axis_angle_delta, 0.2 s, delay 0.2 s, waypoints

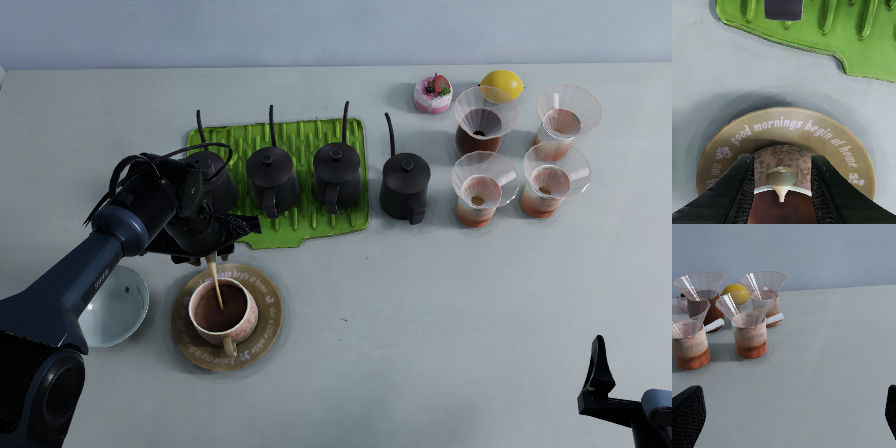R 180 -318 170, 97 -9 -23, -10 -100 0, 100. L 323 237 102, 5 5 -100, 25 -97 -3, 32. Camera -1 6 862, 44 6 -90, 5 -100 -4

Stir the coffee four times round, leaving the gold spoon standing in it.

right position: 0.0 0.0 0.0
left position: -0.1 -0.2 0.1; rotation: -0.55 0.82 -0.16 5.7; gripper: 3.2
